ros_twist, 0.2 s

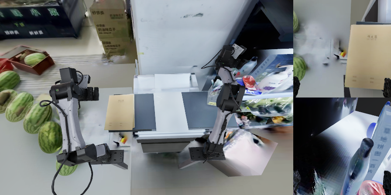R 560 -590 199, 34 -92 -17, -92 -37 14, 94. L 271 356 262, 46 1 -89, 1 -100 -1, 94. Camera -136 43 920, 50 1 -87, -3 -100 -2

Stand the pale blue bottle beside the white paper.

right_twist: {linear: {x: 0.002, y: -0.002, z: 0.003}, angular: {x: -0.01, y: 0.02, z: -0.01}}
right_gripper: {position: 0.094}
left_twist: {linear: {x: 0.000, y: 0.000, z: 0.000}, angular: {x: 0.00, y: 0.00, z: 0.00}}
left_gripper: {position: 0.094}
